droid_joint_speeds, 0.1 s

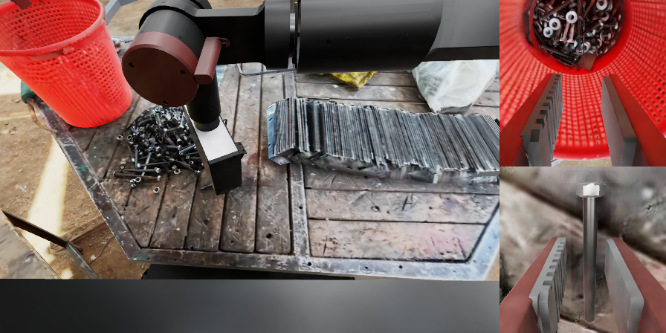R joints 24 121 -8 -58 -62 -85 -28, 345 59 12, 0 0 -100, -91 -42 0, 19. L joints -69 79 88 -58 10 -90 44, 544 373 249, 19 -1 -98, 63 77 12, 20. Torso joints 132. Base. Head 0 57. Camera 109 0 417, 55 0 -84, 0 -100 1

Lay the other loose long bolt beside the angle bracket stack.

[0.00, 0.00, 0.00, 0.00, 0.00, 0.00, 0.00, 0.81, 0.00, 0.00, 0.00, 0.00, 0.00, 0.00, 0.00, 0.71, 0.000, 0.000, 0.000, 0.00, 0.00, 0.00]
